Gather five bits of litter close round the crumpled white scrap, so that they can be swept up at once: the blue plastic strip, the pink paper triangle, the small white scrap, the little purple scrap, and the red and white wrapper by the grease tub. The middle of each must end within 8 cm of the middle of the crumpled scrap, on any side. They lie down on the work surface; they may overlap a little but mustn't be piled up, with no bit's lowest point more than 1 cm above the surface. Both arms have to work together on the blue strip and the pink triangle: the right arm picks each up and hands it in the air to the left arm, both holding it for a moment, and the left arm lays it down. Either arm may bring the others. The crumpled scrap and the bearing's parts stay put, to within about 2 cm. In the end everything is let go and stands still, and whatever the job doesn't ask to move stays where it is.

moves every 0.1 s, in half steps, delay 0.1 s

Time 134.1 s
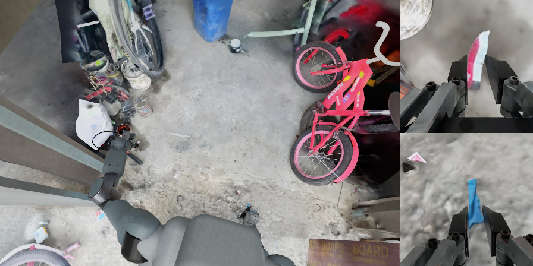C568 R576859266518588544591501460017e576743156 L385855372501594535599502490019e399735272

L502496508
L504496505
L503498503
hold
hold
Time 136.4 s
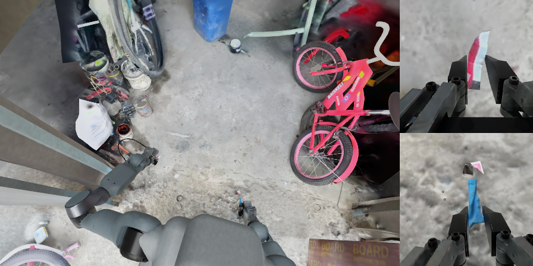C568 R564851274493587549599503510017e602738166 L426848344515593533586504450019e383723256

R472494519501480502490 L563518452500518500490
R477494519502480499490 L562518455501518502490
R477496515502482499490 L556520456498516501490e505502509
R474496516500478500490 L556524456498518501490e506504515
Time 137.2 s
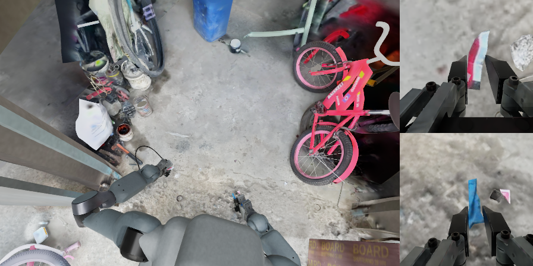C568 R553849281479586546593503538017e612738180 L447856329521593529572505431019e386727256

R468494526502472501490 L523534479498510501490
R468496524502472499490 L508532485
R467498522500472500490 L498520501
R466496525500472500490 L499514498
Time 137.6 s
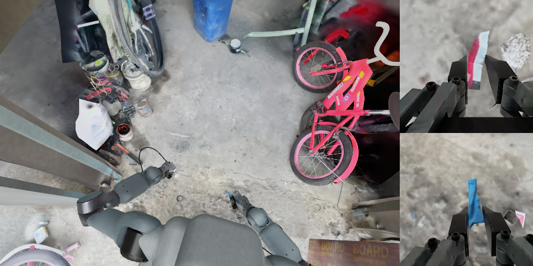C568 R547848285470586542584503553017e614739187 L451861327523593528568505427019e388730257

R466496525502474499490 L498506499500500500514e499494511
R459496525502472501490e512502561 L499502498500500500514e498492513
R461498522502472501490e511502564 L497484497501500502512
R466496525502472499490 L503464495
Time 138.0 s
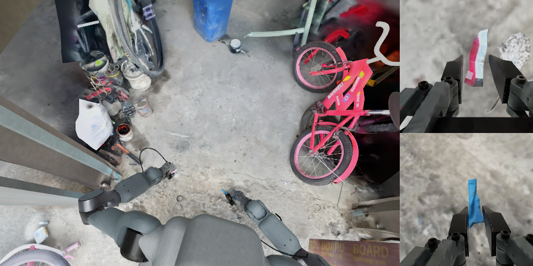C568 R539847290461585535570503571017e617740199 L451862326523593528568505427029e388730258

R464498521502474499490 L523454481501510498500
R463496523502476501490 L541450471502520493500
R475498516500482500490 L536464473500518494500
R477498515500484500490 L541474469500520492500
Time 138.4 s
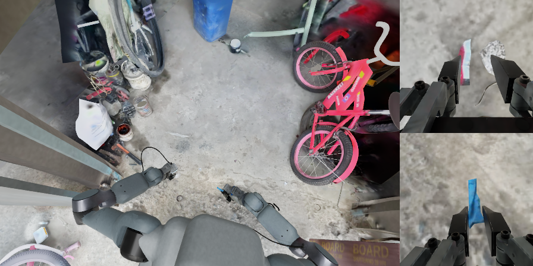C568 R533846293456585529558502582017e617741208 L455854324526593527564505423031e385725258

R473500514502480499490 L551476462501526489500
R471500515502482501490 L548476465502524491500
R473498514501482502490 L549480467502524491500
R472500512500480500490 L556482465503528491500
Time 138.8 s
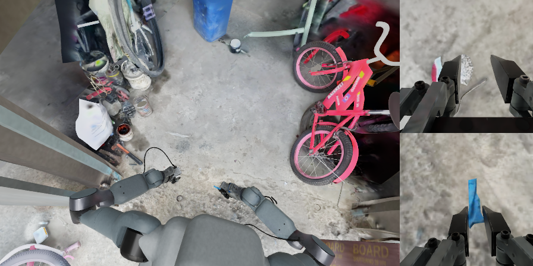C568 R528846296452584523546502589017e616742216 L466849317537590522549501413031e384722259

R474498516502482499490 L550486466502524491500
R471498515502480501490 L553490468500524492500
R470500513502478501490 L560490470501528489500
R473498514502482499490 L560492472501524489500
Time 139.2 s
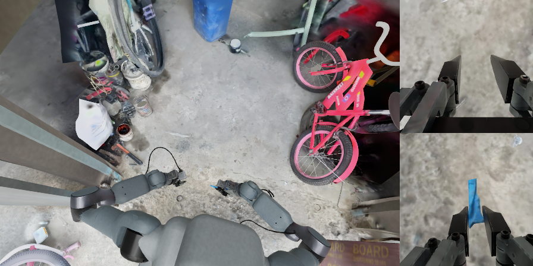C568 R523846298449584517534501594017e614742223 L475847312545588517534500406031e384722261

R472500512500482500490 L555496473502524491500
R472500510500480500490 L557496475502524491500
R474500512502482499490 L554496480502522491500
R485500506502490499490 L530500489501514496500
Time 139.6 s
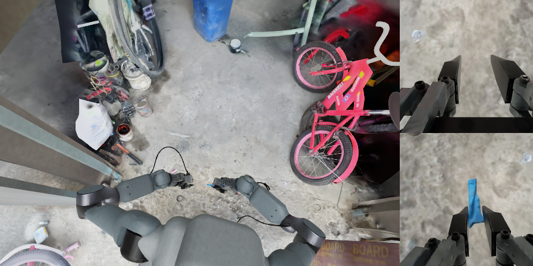C568 R517845301447584510520501598017e611742231 L490845306556583507514499401031e387726264

R486500502500492500490 L523502493501510498500
R485500500500490500490 L525502495501512496500
R482498503501490502490 L529500493501512496500
R486500502501492502490 L518502497501508498500
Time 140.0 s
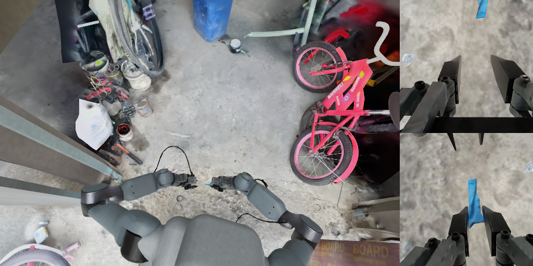C568 R514845301446584507513500599017e610742235 L496844304559581503505499400031e390728266

R490502503 L517502495499506498500
R490500501500496500490 L513502496499506498500
R490500501500494500490 L514502498501506498500
R488498501502494499490 L512504497502506499500
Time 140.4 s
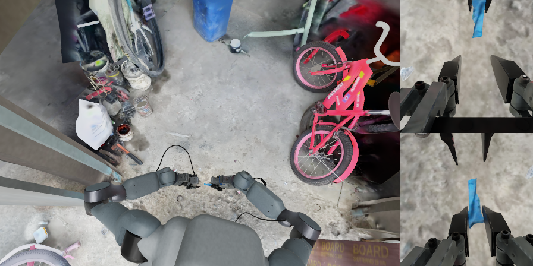C568 R513845302446584505510500600017e608743237 L500844304561580500500500400031e392730267

R490500503502494499490 L513502494500506500500
R492500500 L510500497
R494498500 Le502508493
R496500499 L498504499e502506491
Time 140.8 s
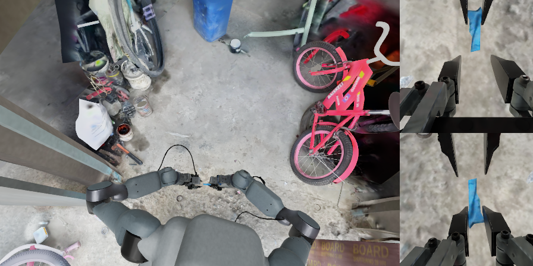C568 R512845302446584504507500600017e608743239 L502844303561579498497500400031e393731268

R496500499
R496500499
hold
hold
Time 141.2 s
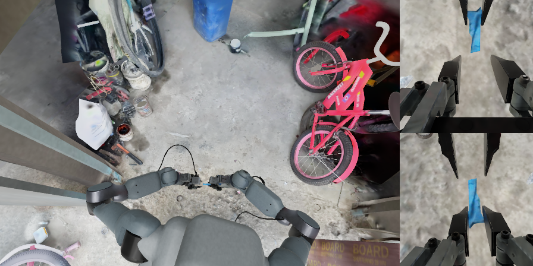C568 R511845302446584504507500600017e608743239 L502844303561579498497500400031e394732267

hold
L506500498
L513500500
L517498501
L513498502
L511500501
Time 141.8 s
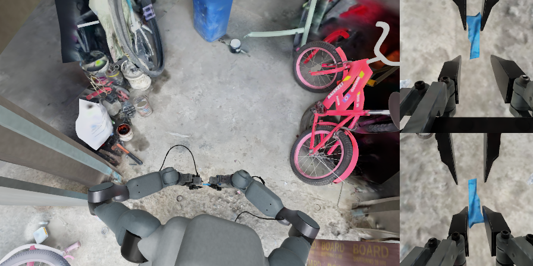C568 R511845302446584504507500600017e607743239 L504845303561579498497500400031e395733267

L513500502
L513500502
L506500500499502498468
L500500500499502498467
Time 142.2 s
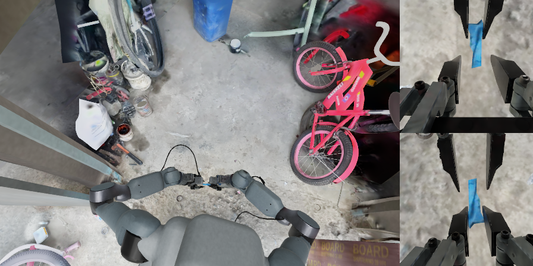C568 R511845302446584504507500600017e607743239 L506845303561579498497500400031e396734267

L498500501500500500478
L500500500500500500488
L500500500500500500489
L500500500500500500489
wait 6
R500500500500500500516
R500500500500500500516
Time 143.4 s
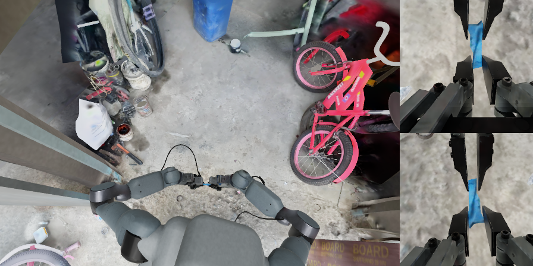C568 R511845302446584504507500600017e607743239 L507845303561579498497500400011e396734268

R500500500500500500513
R500500500500500500505
hold
hold
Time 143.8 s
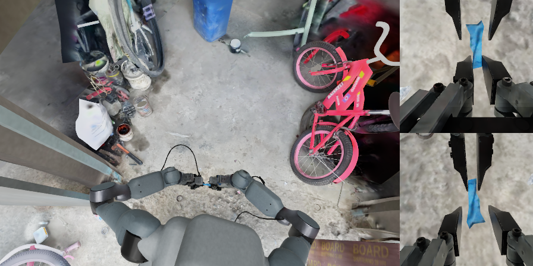C568 R511845302446584504507500600031e607743239 L507845303561579498497500400011e395734267

hold
L492500502502488499490
L484500503502478499490
L472502496500470500490
L468498503502464499490
L459500508504462499490
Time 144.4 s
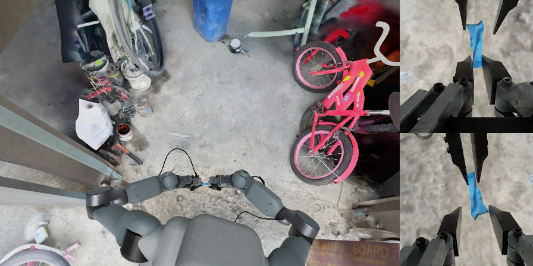C568 R511845302446584504507499600032e607743239 L503845303561578509514500401011e392733262

L451502512504462499490
L452504508501462498490
L451504510501462498490
L450506515502462499490
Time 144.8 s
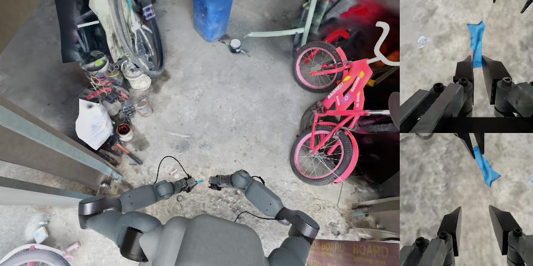C568 R511845302446584504506499600032e607743239 L493846306557577528542502409011e388731253

L450508515502462499490
L455510516501462498490e499508448
L456512515501462498490e505514446
L457514517501462498490
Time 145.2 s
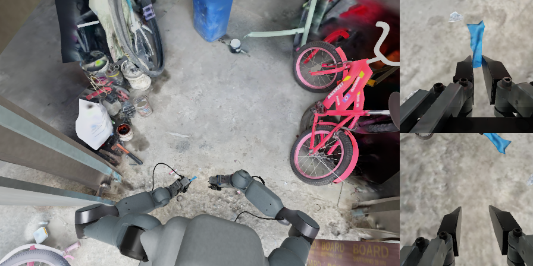C568 R511845302446584504506499600032e607743239 L483847310547576544566503425011e387732244

L457518517501462498490
L463520515504462499490
L466522512502462499490
L472524510501460498490
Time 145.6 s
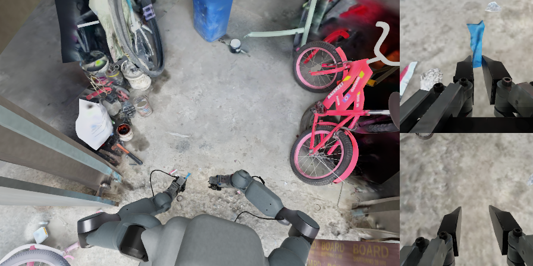C568 R511845302446584504506500600032e607743239 L475850313535575556582504443011e390735237

L473524514503460497490
L479528508501462498490
L479528506502462499490
L485524506502460499490e560542455
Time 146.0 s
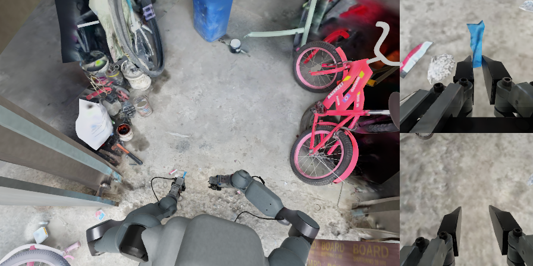C568 R511845302446584504506500600032e607743239 L470856315517573566596503471011e399744228

L488524501501460498490e567542457
L492520502501466498490
L490520501500470500490
L494516502500484500490
